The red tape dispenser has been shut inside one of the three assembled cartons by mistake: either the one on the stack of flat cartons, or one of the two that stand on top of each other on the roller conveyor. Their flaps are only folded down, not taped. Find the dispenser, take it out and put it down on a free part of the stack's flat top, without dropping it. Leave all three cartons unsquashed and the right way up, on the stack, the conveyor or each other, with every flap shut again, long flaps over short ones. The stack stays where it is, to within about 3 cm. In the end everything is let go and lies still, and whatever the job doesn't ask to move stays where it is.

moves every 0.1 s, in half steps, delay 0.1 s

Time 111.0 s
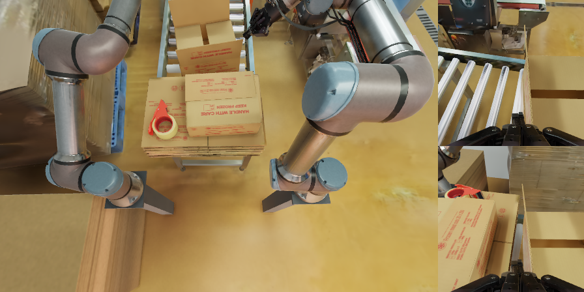C568 R524665433434574490483499599001 L449666507555583511517502401000

hold
hold
hold
R494510500 L500510500
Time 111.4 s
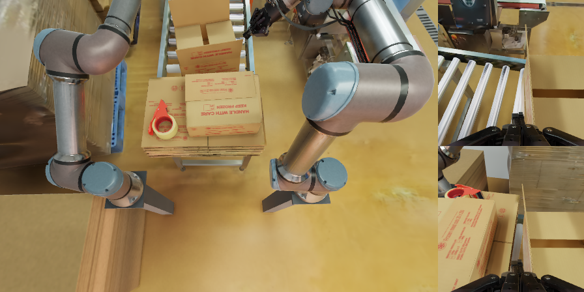C568 R524665433434574490483499599001 L448666507555583511517502401000

R487520500 L500520500
R483530501 L500530500
R477538499 L501536498
R475542498 L501536498
R473544497 L501534496
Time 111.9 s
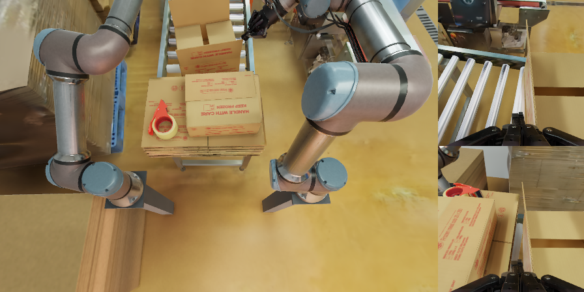C568 R523668433434574490483499599001 L448670507554583510517501401000

R473544497 L501536496
R473544497 L501536496
R475540506500498500500 L502532488
R474536515 L505530478
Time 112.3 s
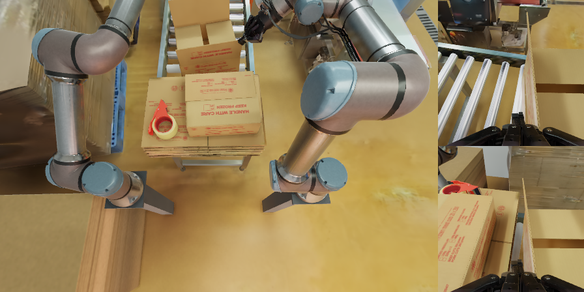C568 R520673432434574490483499599001 L448675507554583510517501401000

R477532520 L504524474
R480522527 L507516466
R484514535 L509510459
R487506540 L511504455
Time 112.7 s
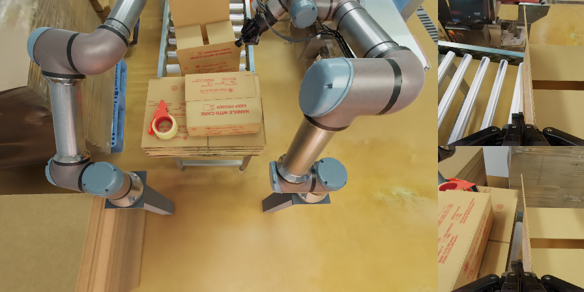C568 R517677434434574489483499598001 L448679504555583510517501401000

R488504542 L512500451
R489502545 L513498449
R489500545 L511498449
R491500547 L511498449
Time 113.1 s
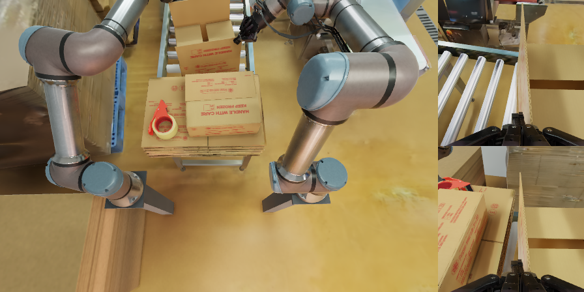C568 R516678439434574489483499598001 L449680499555583510517501401000

R491500546 L511498449
R491504546 L510500451
R491506546 L512504451
R491510546 L512506451
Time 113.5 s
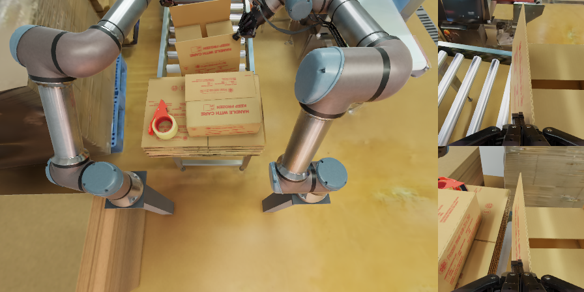C568 R515678445434574489483499598001 L450680493555583510517501401000

R491512547 L512508451
R491512547 L512510451
R489512547 L510510451
R489512547 L510510451
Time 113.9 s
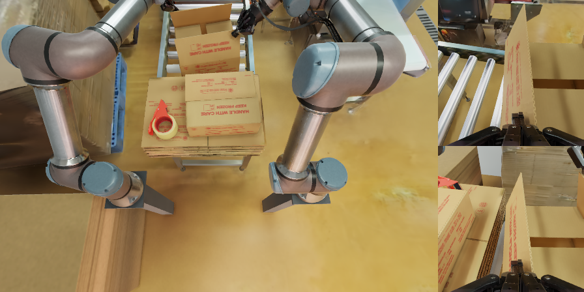C568 R514679451434574489483499598001 L451681488555583510517501401000

R489512545 L510510451
R492518544 L511516455
R492524542 L510520457
R493528540 L509524459
